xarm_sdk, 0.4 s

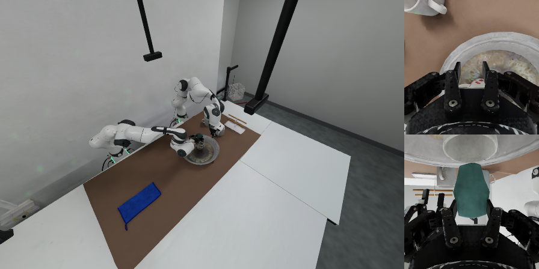R 548 205 182, -33 87 -38, -94 -34 2, 54. L 612 316 156, -15 12 -98, 83 -52 -19, 40. Camera 1180 -403 1127, -48 49 -72, 71 70 0
right.set_servo_cartesian([547.7, 205.3, 182.2, 176.4, 67.6, -73.2])
right.set_gripper_position(524)
left.set_servo_cartesian([612.1, 316.4, 156.5, -168.8, -1.4, 57.4])
left.set_gripper_position(388)

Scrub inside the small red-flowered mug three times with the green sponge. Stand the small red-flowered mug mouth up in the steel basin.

right.set_servo_cartesian([552.2, 203.7, 183.2, 175.2, 68.0, -75.0])
right.set_gripper_position(140)
left.set_servo_cartesian([604.1, 314.0, 159.9, -169.1, 0.0, 56.5])
left.set_gripper_position(392)
